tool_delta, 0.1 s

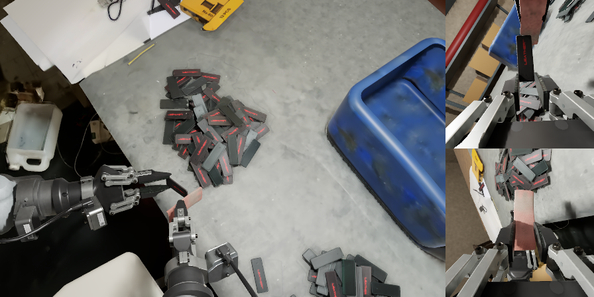R -73 621 123, -15 61 78, 1 79 -62, 27. L -108 659 186, 97 14 21, 2 78 -62, 20. Camera 763, 0 93 36, 100 0 0

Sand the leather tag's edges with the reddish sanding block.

R497482501500499500474 L500498500500500500480
